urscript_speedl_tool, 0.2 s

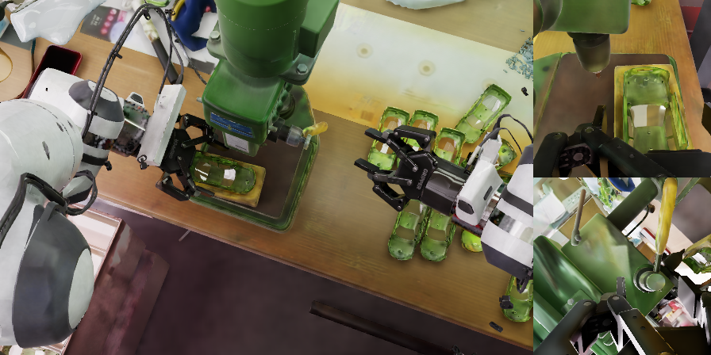R 162 866 316, -79 28 55, -21 72 -66, 53. L -86 995 316, 79 58 -22, -27 0 -96, 87. Camera 1097, 0 96 29, 100 0 0

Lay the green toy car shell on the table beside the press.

speedl(in_tool([0.000, 0.000, 0.000, 0.00, 0.00, 0.00]), a=5) # right
rq_move(105) # right
speedl(in_tool([-0.001, -0.001, 0.002, 0.00, 0.00, 0.00]), a=5) # left
rq_move(117) # left
